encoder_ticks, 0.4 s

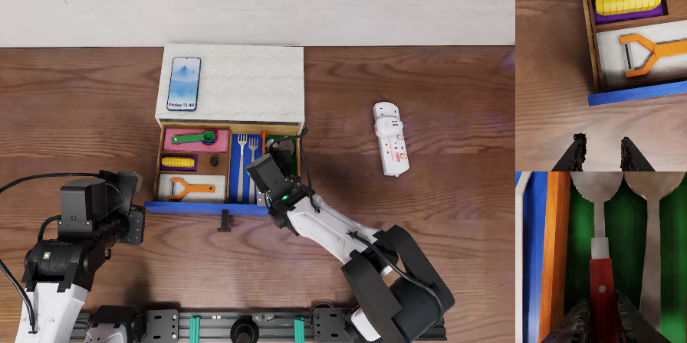R joints 36 99 49 -13 14 29, 330 -74 32, 49 3 -87, 5 -100 -1, 15. L joints -4 54 44 -51 6 7, 235 226 151, 48 -10 -87, -19 -98 1, 21. Camera 75 -21 866, 32 -1 -95, -1 -100 1
2456,3177,2607,1896,2207,2378,15,2008,2662,2547,1464,2119,2129,21

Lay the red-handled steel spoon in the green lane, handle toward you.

2456,3149,2609,1898,2211,2376,27,1800,2625,2497,1487,1993,1929,0
